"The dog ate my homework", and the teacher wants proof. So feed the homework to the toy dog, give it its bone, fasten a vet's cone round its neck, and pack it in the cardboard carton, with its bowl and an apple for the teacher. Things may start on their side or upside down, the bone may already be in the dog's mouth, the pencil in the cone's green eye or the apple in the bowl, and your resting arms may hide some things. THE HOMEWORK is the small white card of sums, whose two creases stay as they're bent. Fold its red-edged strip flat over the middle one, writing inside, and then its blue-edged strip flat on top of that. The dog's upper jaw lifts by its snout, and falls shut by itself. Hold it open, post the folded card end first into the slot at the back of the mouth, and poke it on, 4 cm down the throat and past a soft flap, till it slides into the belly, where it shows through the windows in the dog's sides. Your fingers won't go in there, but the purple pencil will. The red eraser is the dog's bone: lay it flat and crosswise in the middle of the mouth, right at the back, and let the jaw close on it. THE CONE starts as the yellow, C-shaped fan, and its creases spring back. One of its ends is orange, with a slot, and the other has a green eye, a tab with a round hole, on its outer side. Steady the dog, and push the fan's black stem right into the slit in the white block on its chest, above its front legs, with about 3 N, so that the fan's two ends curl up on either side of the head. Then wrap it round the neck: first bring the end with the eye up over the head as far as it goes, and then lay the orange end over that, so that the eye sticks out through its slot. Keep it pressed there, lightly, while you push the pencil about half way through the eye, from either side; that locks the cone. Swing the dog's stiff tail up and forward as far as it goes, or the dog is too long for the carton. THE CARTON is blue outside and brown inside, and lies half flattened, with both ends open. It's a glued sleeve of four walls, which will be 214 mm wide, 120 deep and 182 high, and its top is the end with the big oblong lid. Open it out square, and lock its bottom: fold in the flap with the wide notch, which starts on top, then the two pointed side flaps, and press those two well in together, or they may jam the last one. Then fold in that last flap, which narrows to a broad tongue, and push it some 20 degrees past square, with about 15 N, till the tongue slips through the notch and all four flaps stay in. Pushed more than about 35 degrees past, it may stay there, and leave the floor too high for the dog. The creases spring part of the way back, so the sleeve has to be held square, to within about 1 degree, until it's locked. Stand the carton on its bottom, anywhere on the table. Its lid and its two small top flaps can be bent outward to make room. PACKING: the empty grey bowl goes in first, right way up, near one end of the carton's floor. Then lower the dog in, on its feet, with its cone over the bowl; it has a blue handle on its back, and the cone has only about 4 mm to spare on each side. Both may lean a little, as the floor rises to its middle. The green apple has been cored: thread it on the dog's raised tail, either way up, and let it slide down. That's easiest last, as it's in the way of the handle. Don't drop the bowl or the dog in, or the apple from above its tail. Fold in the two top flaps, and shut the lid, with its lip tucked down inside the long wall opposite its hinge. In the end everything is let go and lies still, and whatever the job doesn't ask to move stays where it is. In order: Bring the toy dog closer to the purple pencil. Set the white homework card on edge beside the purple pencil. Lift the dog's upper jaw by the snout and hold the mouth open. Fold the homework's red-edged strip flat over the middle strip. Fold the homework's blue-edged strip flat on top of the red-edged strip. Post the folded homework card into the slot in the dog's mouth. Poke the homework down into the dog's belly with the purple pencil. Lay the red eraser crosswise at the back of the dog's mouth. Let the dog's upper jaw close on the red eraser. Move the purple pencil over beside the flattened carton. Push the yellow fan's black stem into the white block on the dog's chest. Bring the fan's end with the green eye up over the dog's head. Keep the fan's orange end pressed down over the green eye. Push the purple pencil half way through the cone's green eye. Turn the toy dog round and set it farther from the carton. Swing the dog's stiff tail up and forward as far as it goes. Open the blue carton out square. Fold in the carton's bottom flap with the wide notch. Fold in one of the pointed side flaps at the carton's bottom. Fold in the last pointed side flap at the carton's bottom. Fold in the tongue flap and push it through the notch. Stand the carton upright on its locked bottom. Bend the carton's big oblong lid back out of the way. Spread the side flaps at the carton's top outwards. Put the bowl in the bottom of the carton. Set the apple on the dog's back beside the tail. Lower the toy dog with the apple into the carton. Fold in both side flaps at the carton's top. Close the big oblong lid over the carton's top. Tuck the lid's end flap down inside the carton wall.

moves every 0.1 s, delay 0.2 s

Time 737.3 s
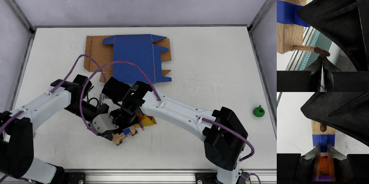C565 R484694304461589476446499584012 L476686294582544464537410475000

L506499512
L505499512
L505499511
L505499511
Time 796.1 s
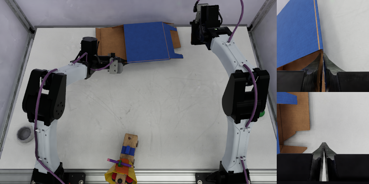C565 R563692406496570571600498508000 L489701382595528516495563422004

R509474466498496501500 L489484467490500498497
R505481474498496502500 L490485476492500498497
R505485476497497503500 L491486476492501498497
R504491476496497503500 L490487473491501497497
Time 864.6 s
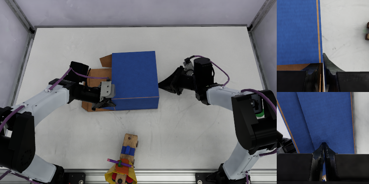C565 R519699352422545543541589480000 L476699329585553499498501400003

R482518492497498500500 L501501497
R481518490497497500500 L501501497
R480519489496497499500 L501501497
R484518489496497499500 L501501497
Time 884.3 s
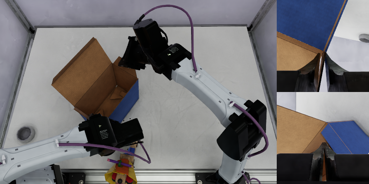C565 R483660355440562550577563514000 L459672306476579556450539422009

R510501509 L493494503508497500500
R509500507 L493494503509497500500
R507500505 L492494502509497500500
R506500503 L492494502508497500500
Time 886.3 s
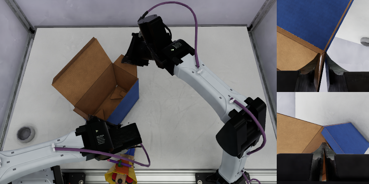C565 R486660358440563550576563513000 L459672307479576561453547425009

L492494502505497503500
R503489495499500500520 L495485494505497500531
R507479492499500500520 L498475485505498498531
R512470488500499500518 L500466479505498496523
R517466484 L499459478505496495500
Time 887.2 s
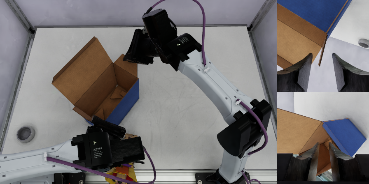C565 R491655356442566548578561511019 L464663299487576563456553427040

R544490477499493493500 L469477499502493498500
R544498477499492493500 L465478501502493498500
R544506475498491492500 L460479505501491497500
R545511474497490492500 L455479506501490497500
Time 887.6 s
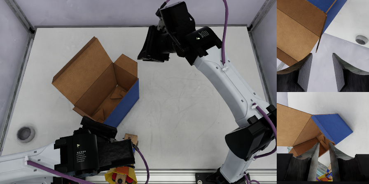C565 R504651354445570546582556513019 L458657297488576564461555426040

R534508477497492494500 L462482505501492499500
R533508478497492494500 L461484504500493501500
R533509477498491493500 L459486504499492502500
R539511475497490493500 L452485505498490501500
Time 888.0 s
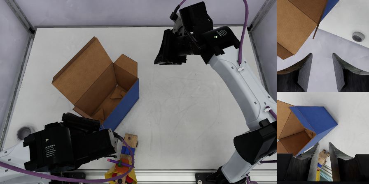C565 R517654352449575541585550515019 L447653298488577563472558424040

R532508477498492494500 L459486503498493501500
R534508478498492494500 L459488501497493502500
R533509477498492494500 L459490499495492504500
R538512475497491493500 L454491499494489505500
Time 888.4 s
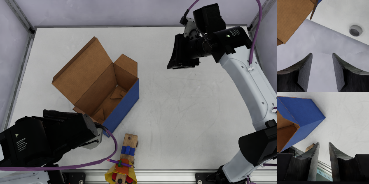C565 R529658349452580537588544518019 L436650300485578561482558421040

R531509478497493495500 L463491498495492504500
R532509479497492494500 L465493496494493504500
R532510477497491494500 L466495494492493504500
R536513475496491493500 L460496494490489504500
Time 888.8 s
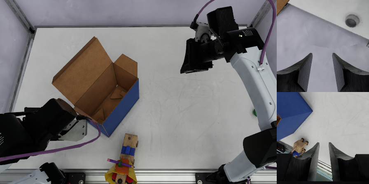C565 R542662347457584533590538521019 L423649300477581554492554416040

R530511477497492495500 L469496495492492503500
R531510477497492495500 L474497494492494502500
R532511477497492494500 L476499493492494501500
R536513476497491493500 L472500492491491500500
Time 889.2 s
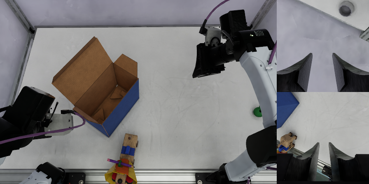C565 R551665344461587529591533524019 L413649298469584545502548412040

R530510478497493494500 L477499493493492500500
R531511478497493494500 L481500494494494498500
R533512478497492493500 L483502495494494497500
R538515477496492491500 L479505494493490496500
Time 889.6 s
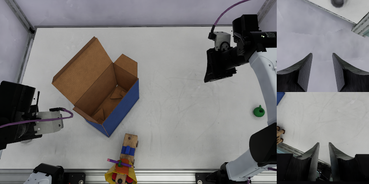C565 R562669342464590526592528528019 L405651295465587535512541409040

R532512479496493492500 L483503496494492498500
R533513479496493492500 L486507498494493497500
R534515478496493491500 L486510498495492496500
R539519477495492491500 L482514495495488494500
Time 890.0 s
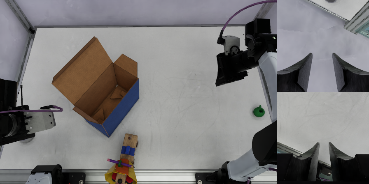C565 R573672340469592524592523533019 L399652293465590526523535409040

R533515478495494492500 L486513496495490495500
R533515480495493492500 L488518498495491494500
R533517479494493492500 L490522500496490494500
R537521478493492491500 L487526498497487493500
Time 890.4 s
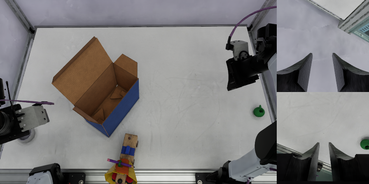C565 R585676337475594521592516536019 L394655291467592520534532412040

R530519480493494493500 L489521499497489494500
R532520481493494493500 L489523502499489494500
R533522482493493492500 L489526504499488494500
R538525481493493492500 L488532504499486493500
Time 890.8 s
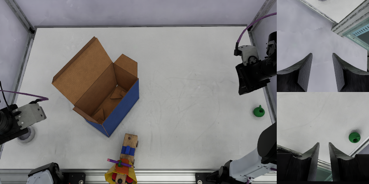C565 R596679334481596519591510540019 L391661291470594514546527415040

R531522484494494493500 L490525504500488494500
R531522485494494493500 L489529509502486494500
R531522486495493492500 L488534512503485493500
R533524485494493492500 L486540514502482492500
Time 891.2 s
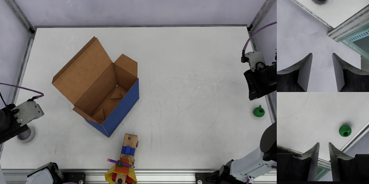C565 R608684331488598515590504544019 L387670293475596511556524421040

R531526486494494494500 L485542519503482493500
R527526488495495495500 L486540524504484494500
R521527490496496496500 L486540527505484495500
R512521491496497497500 L490528519504487497500
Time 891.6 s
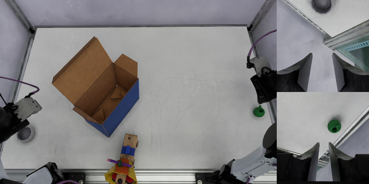C565 R617689329493599512588500547019 L384680297479597509566520428040

R507519493497497498500 L490528521504488497500
R504517494497498499500 L492526520504489498500
R503518493497499500500 L493528521503490497500
R501515492496499501500 L496523514501492497500
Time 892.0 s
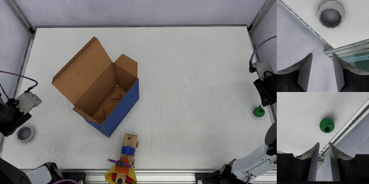C565 R622693328496599512587498550019 L380689304481598511573521435040

R499512492496500501500 L498521510501493498500
R497509492496500501500 L499519508501494498500
R496508492496500501500 L500520506500494498500
R496507491496500501500 L501520504499495498500
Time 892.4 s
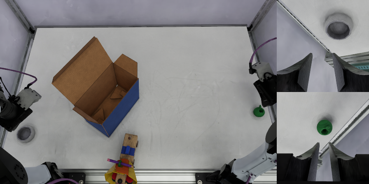C565 R623696329496599512586497550019 L378695309481597512576522439040

R495507491496500501500 L501517502499495498500
R495507491496500501500 L502515500499496498500
R495507491496500501500 L502514499499496498500
R495507491496500501500 L503515497498497498500
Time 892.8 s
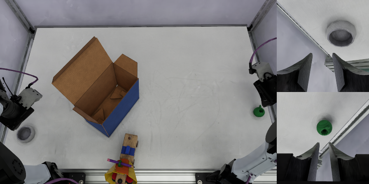C565 R623696329496599512586497551019 L377699311481597513577523441040

R495507491496500501500 L504516496498497498500
R495507491496500501500 L504514496498497498500
R496506492497500501500 L504511496498497498500
R497504494 L503508497498497498500
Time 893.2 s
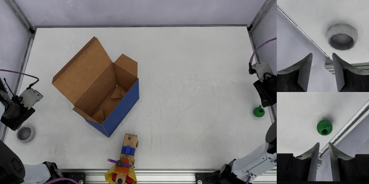C565 R623697328496599511586498551019 L377702311481597513577523441040

R499501497 L503507497498497498500
L504507496497497497500
L504507495497497497500
L504507495497497497500
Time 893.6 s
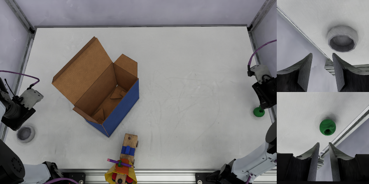C565 R623698327495599509586500551019 L377702312480597514577524441040

L504506495497497497500
L504506495497497498500
R501503499500497500537 L503512496497497498486
R503507500500495500537 L501518497497497498486
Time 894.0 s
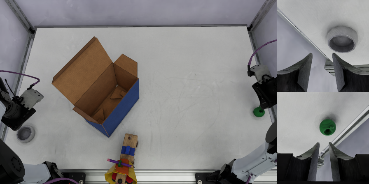C565 R623698327495599509586500551019 L377703312481597514577524441040

R504511501500492500526 L501523497497497498490
R505514502500491500500 L501524496497497498500
R505518502500493500500 L501522496498497498500
R504520502500495500500 L501520497499497498500
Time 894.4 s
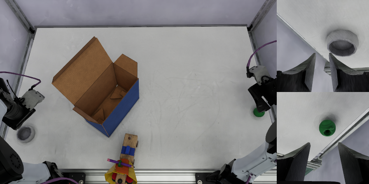C565 R623699327495599509584500555056 L377706312481597513578522441027

R502521502500497500500 L502520497499497499500
R502520503 L502520497499497498500
R502514503 L502516497498497498500
R502513504 L502511497498497498500
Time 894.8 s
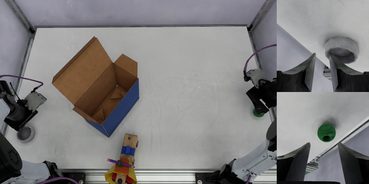C565 R624705326494600507581501558056 L377711312481597513578523441027

R502511504 L502507497498497499500
R501512502 L503506496499497499500
R501511501 L503506495498497498500
R500511501 L503506495498497498500
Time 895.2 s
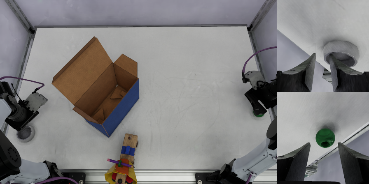C565 R624708327494600508581500559056 L376713312482597513578523441027

R501510502 L503505495498497498500
R500511501 L503505495498497498500
R500509501 L503505495498497498500
R500506501 L503505495498497498500
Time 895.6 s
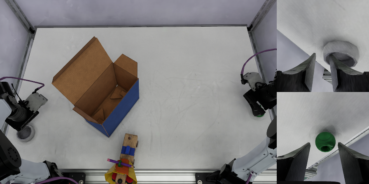C565 R624711327495600508581500559056 L376713312481597513578523441027

R501504501 L503505495498497498500
R500503501 L503505495498497498500
R500503500 L503505495498498498500
R499503500 L503504495498498498500
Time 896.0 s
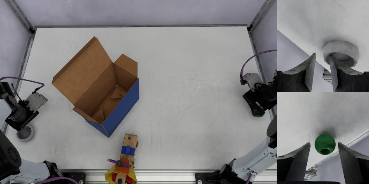C565 R624712327495600508581499559056 L376713312481597513578523441027

R500503500 L502503496
R500503499 L502502497
R500503499 L502502497
R499502500 L502502497
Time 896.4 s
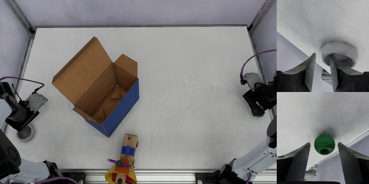C565 R624712327495600508581499559056 L377714312482598512579522442027

R499502500 L502501497
R499502500 L502501497
R500502499 L502501497
R500502499 L502501497
R500502499 L501501497
R499502500 L502501497
R499502500 L501501497
R499502500 L501501497
L501501497
L501501497
R500501500500500500492 L501501497499500500492
R500501500500500500492 L501501497499500500492
R500501500500500500484 L501501497499500500485
R500500500500500500484 L501500498499500500487
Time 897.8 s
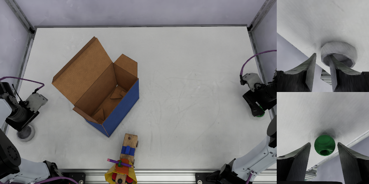C565 R624713327495600508581500559049 L377714312482598512579521443020

R500500499500500500484 L500500499499500500489
R500500499500500500484 L500500499500500500493
R500500499500500500492 L500500499499500500493
R499500500500500500492 L500500499499500500495
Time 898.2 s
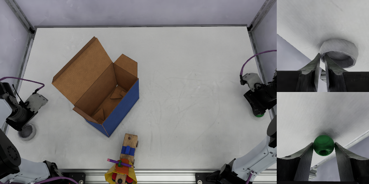C565 R624713327495600508581499559042 L377714311483598512579521443009

R499500499500500500492
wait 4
R497487499 L501486499
R494473499 L501471498
R489465497 L503457495
R486456496501502500490 L503443496504500501493
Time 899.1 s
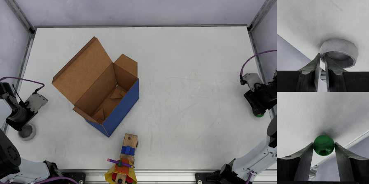C565 R624713327495600508581500559042 L378714311483598510579519442008

R480457498503503499490 L507439491506500502493
R474463498504505499490 L512442484506500501493
R471472495503506499490 L515450480504500500493
R464479489502509500490 L517454479503500499493
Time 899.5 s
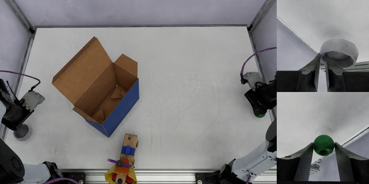C565 R621706325494600507581500559042 L379702308484598510580519442008

R458482484502511501490 L517454480503500499493
R455481483502512501490 L518452481504500499493
R465482488503510501490 L514460486505500500493
R466482489503511500490 L516460486505501499493
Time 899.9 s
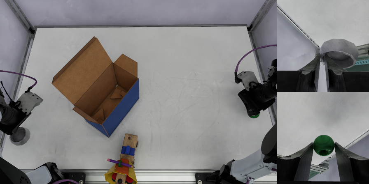C565 R611702322495599509584499555042 L384690301485598511580518443008

R464484487502512501490 L517460486505501499493
R456484484502513501490 L520455485505501499493
R464484488503511501490 L516461489506500500493
R465484487503513500490 L518461488506500499493
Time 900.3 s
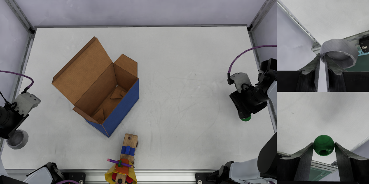C565 R600698319495599512588498548042 L388680296487598513580518443008

R464485485502514500490 L519460487506500498493
R457486482501514501490 L521455487507501498493
R465486485501512501490 L518461490508501499493
R466486485502513501490 L518464490509501499493
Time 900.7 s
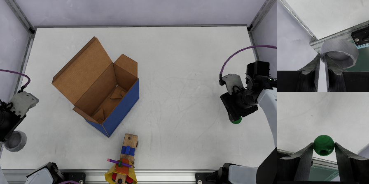C565 R589695315496599515591497542042 L393670293488598516581519444008

R466486484502515500490 L518466491511501499493
R459486481502515500490 L519461493513501500493
R467487484502513500490 L515467496513501501493
R468487484502515501490 L516468498515501501493
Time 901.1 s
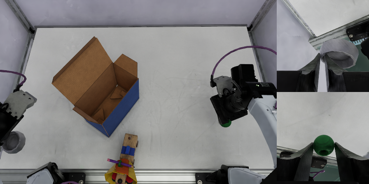C565 R578692311497598517594497535042 L398660290489597522581522445008

R468488484501516500490 L515470500516501501493
R461487482501516500490 L516466503518501501493
R469487485502514500490 L513470504517501502493
R470485486503515500490 L514471506517501500493
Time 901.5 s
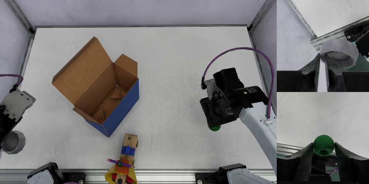C565 R565690306497598518596497527042 L402651288488593534580529447008

R469483488504516500490 L515473509516501499493
R462480487505516500490 L517469512518501499493
R469480492506514501490 L513474513516501499493
R469480493506516501490 L516475515515500497493
